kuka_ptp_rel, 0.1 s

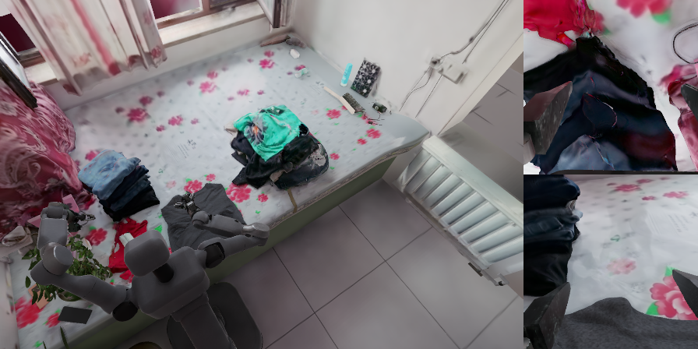R joints -60 31 13 131 66 -22 41, 543 -229 156, 95 11 -29, 11 -99 1, 88. L joints 88 72 -34 -82 59 -38 -37, 607 288 269, 37 -13 -92, 50 86 8, 88. Camera -528 -175 1701, 49 -31 -82, -54 -84 0

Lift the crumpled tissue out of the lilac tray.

R: PTP_REL {A1 -0.72, A2 -0.88, A3 1.26, A4 0.13, A5 1.70, A6 0.43, A7 -1.96}
L: PTP_REL {A1 -0.17, A2 -1.02, A3 1.32, A4 1.94, A5 -0.58, A6 -1.05, A7 0.12}
